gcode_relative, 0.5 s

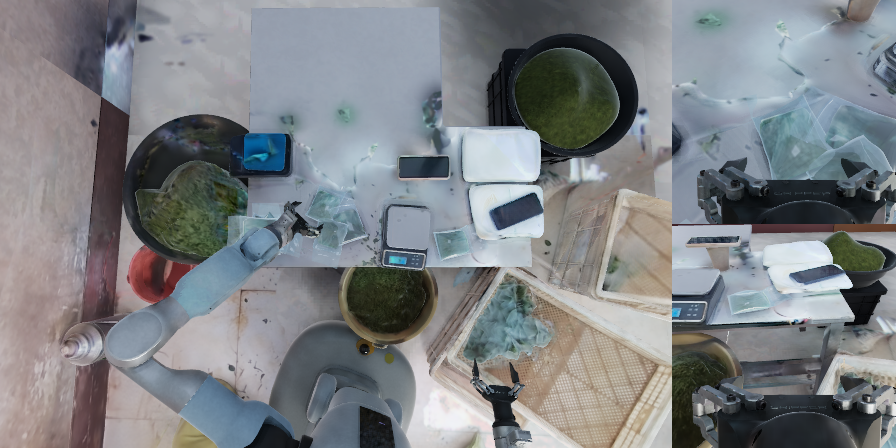R 297 -336 133, 78 20 -59, 26 -97 1, 104. L 534 343 78, 52 -23 -82, -40 -92 0, 102. Camera 420 199 1253, 9 5 -99, 35 -94 -1

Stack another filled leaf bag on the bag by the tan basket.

T2 G91 G1 X35.4 Y-11.5 Z-44.0 A0.1 B-0.4 C-0.6 S90.7
